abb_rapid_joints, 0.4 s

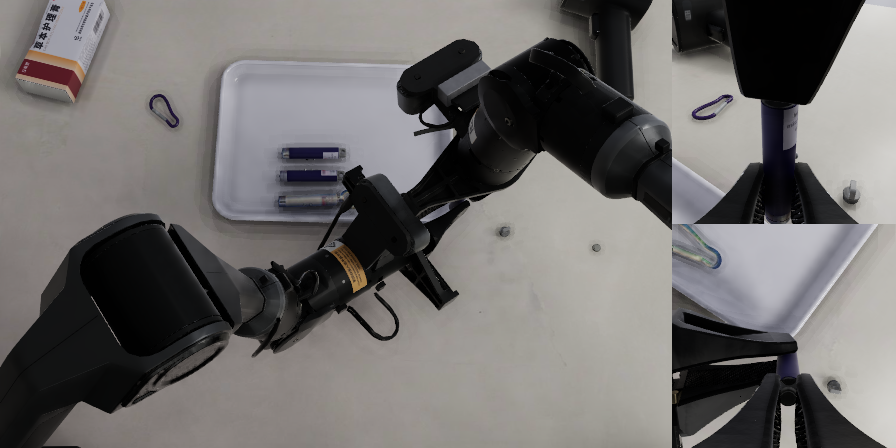R joints 32 100 -68 -1 58 -1, 297 -124 117, 10 7 -99, 56 -83 0, 7. L joints -56 132 -51 -1 -63 -2, 292 -117 58, 56 -79 -23, -82 -58 0, 12. Camera -6 11 856, 33 -1 -94, 1 -100 1
T_ROB_R: MoveAbsJ [31.6,100.4,-67.9,-1.3,57.8,-0.6], vmax, fine, tool0;
T_ROB_R: g_MoveTo 7.0;
T_ROB_L: MoveAbsJ [-56.3,132.2,-50.5,-1.0,-62.9,-1.7], vmax, fine, tool0;
T_ROB_L: g_MoveTo 11.5;

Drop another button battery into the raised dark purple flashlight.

T_ROB_R: MoveAbsJ [31.3,100.2,-66.9,-0.9,56.6,-1.0], vmax, fine, tool0;
T_ROB_R: g_MoveTo 2.0;
T_ROB_L: g_MoveTo 7.1;
